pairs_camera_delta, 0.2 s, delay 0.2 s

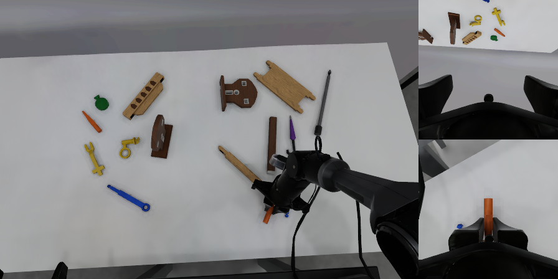R 165 180 721, -14 60 79, -90 -41 16, 13. L -285 213 427, -3 -64 77, -100 9 3, 99. Camera 774, 0 -31 -95

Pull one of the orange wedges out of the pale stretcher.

R: position x=-1 y=-9 z=+3 rotation rx=+1.4 ry=+0.3 rz=+1.0 grip=-13 | L: position x=+0 y=+0 z=+0
